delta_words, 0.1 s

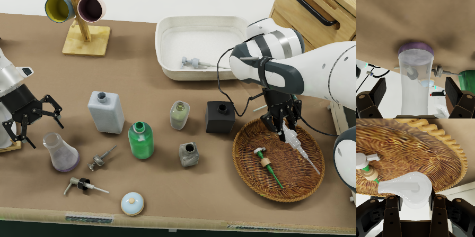R 362 784 422, 36 69 -63, 87 -1 49, 41. L -339 768 389, 49 71 -50, 70 2 72, 88. Camera 851, 3 86 52, 100 -4 0

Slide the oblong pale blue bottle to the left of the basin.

R left 31 up 33 near 6 ccw 2 tipleft 6 close 40 L right 16 down 21 near 20 tipaway 1
